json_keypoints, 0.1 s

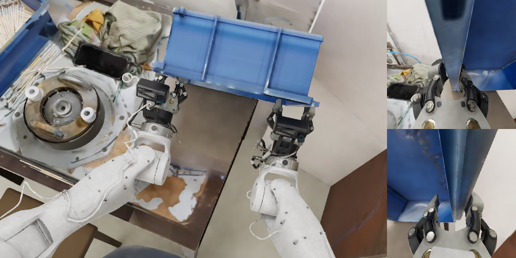R 646 -74 189, 95 15 27, 15 -99 0, 62. L 607 224 192, 97 12 22, 13 -99 -1, 21. Camera 180 -4 996, 34 14 -93, 38 -92 0
{"right": {"points": [531.2, -91.9, 156.9, 639.3, -33.7, 188.8, 651.8, -115.0, 188.5]}, "left": {"points": [491.0, 209.2, 165.4, 609.6, 203.4, 192.1, 604.4, 244.2, 192.5]}}

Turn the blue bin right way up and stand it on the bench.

{"right": {"points": [536.3, -92.0, 158.1, 645.3, -40.0, 190.0, 656.1, -109.3, 189.2]}, "left": {"points": [491.0, 209.2, 165.3, 608.3, 213.9, 192.0, 605.8, 233.8, 192.3]}}
